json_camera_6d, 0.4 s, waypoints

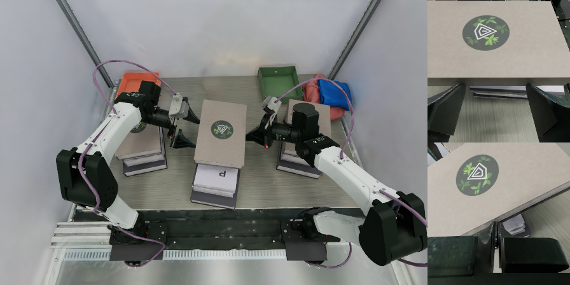R 119 -24 756, -88 -17 45, 45 -61 65, 0. L -64 -35 751, 94 24 24, -11 88 -47, 92. Camera 853, -2 -50 -87
{"right": {"position": [0.119, -0.024, 0.756], "rotation": [-0.165, -0.771, -0.616, 0.452, -0.614, 0.647], "gripper": 0.000}, "left": {"position": [-0.064, -0.035, 0.751], "rotation": [0.319, -0.413, -0.853, -0.108, 0.878, -0.466], "gripper": 0.092}}

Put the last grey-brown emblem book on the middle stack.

{"right": {"position": [0.091, 0.037, 0.722], "rotation": [-0.126, -0.651, -0.748, 0.309, -0.743, 0.594], "gripper": 0.000}, "left": {"position": [-0.049, 0.037, 0.747], "rotation": [0.237, -0.351, -0.906, -0.234, 0.885, -0.403], "gripper": 0.092}}
